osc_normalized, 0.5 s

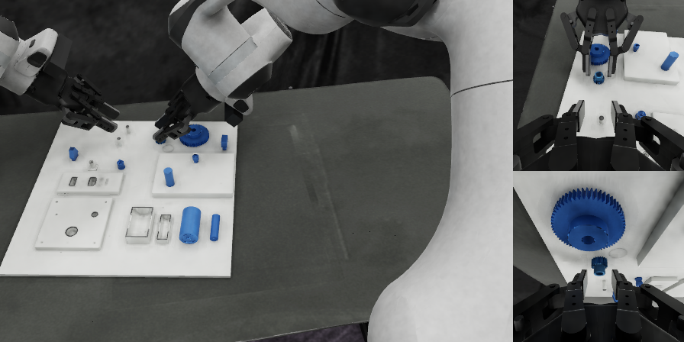R 646 45 41, 10 70 -71, -99 14 0, 32. L 656 146 77, -6 -70 -71, -100 8 0, 33. Camera -120 -5 707, 67 -13 -73, -18 -98 1

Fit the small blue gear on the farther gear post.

[0.000, 0.000, 0.000, 0.000, 0.000, 0.000, 1.00, 0.000, 0.000, 0.000, 0.000, 0.000, 0.000, 0.22]
